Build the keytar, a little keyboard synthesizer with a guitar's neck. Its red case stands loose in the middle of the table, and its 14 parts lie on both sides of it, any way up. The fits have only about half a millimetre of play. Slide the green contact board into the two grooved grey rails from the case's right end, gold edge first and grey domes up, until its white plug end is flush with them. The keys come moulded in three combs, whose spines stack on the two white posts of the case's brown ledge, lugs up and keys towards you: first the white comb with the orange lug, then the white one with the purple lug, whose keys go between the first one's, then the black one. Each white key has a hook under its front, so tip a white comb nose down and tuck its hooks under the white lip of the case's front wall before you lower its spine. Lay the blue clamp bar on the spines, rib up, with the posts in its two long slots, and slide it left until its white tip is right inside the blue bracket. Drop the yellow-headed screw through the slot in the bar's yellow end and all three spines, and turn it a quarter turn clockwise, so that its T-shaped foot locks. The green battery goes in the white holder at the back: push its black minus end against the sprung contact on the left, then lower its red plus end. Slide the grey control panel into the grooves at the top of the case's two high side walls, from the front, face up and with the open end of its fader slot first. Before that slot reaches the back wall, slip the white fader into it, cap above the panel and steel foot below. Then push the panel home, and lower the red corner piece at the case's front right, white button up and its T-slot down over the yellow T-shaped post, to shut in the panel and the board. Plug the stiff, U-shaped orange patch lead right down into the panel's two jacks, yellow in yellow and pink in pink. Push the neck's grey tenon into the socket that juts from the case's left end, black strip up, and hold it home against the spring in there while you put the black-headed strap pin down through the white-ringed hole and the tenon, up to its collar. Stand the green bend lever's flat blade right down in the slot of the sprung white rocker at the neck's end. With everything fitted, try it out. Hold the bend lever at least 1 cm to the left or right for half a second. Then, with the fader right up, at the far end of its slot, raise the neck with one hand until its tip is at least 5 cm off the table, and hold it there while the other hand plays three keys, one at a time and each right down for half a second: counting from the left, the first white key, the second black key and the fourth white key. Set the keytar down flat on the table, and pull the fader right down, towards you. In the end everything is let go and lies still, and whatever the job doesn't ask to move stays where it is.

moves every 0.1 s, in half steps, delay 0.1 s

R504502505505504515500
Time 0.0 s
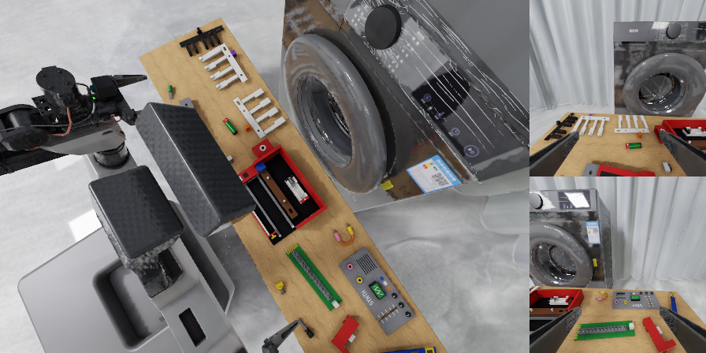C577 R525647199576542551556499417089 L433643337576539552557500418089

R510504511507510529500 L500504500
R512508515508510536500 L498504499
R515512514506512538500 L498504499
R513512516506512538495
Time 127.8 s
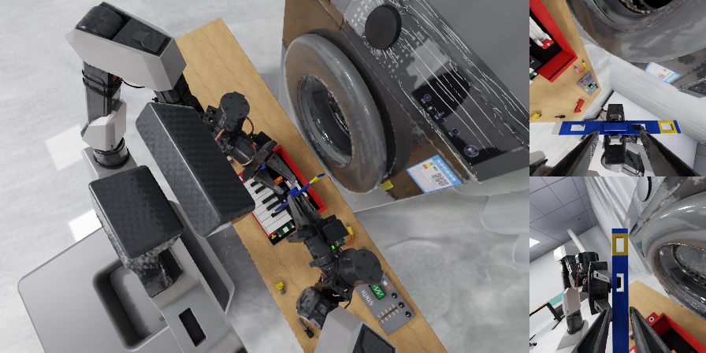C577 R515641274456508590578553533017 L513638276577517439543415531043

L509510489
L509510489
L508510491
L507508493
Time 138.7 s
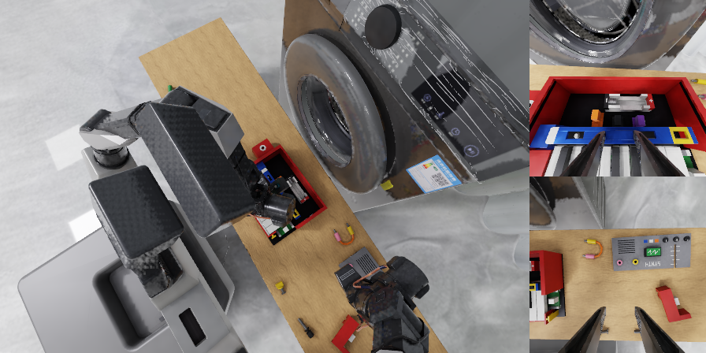C577 R550673221501600500552500415030 L511693284541586529557500418028

L498508499
L497506501
L497508501
L499508502
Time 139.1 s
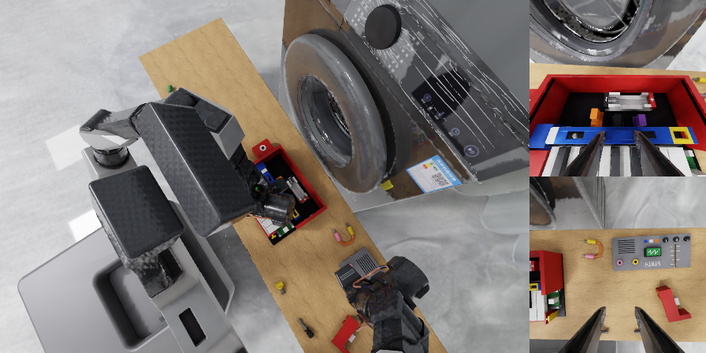C577 R550673221501600500552500415030 L511695284541586529557500418028

L500510500
L498510499
L498508499
L498506499
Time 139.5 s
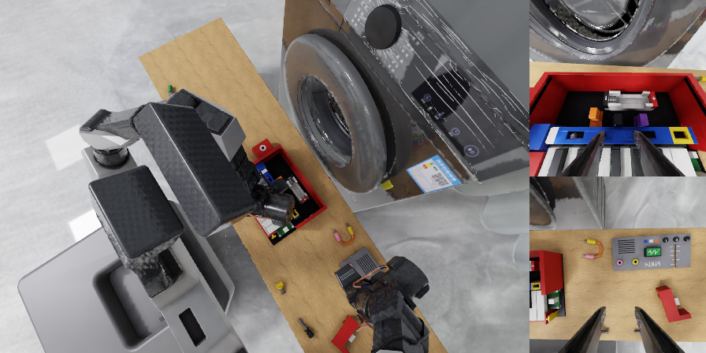C577 R550673221501600500552500415030 L511696284541587529557500418028

L500506500
L500506500
L500506500
L499506502
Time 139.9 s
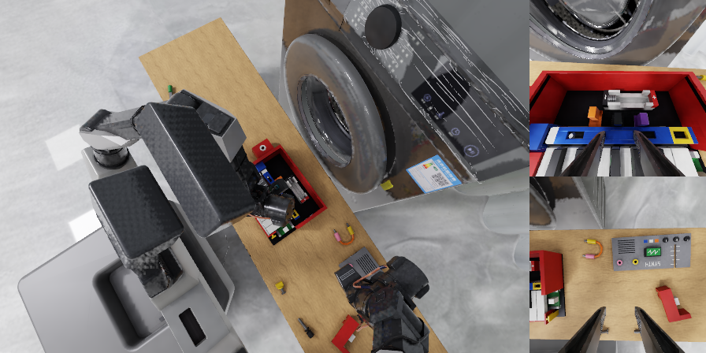C577 R550673221501600500552500415030 L511697284541587528557500418028

L499504502
hold
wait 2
L499500504
L498498506
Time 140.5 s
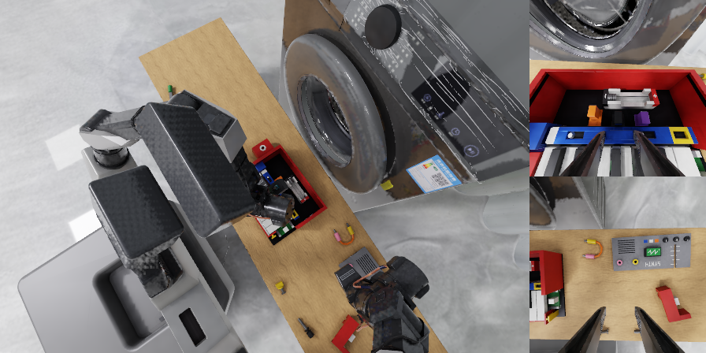C577 R550673221501600500552500415030 L511697284541587528557500418028

L495498508
L492500512
L492500512
L493500510
